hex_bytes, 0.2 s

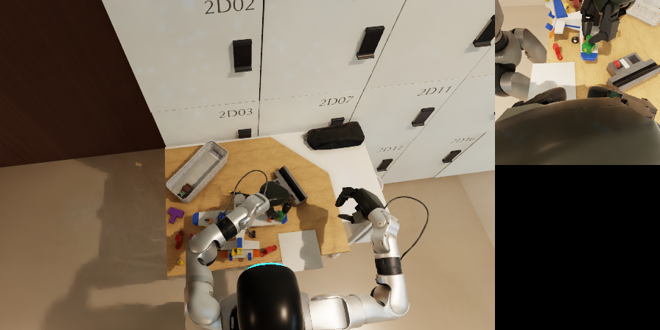R 272 920 335, -76 65 -6, -7 0 100, 24, tips -29 68 130, -28 98 125, -56 43 54. L 103 991 352, 21 94 -26, 80 -1 61, 13, tips 6 74 128, 2 92 130, 43 42 58. Camera 1115, 0 88 47, 100 0 0

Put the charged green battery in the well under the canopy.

800800800800800800B0A8008008008008008008008008007B37F67108098037FBFFF800800800800800800800800800
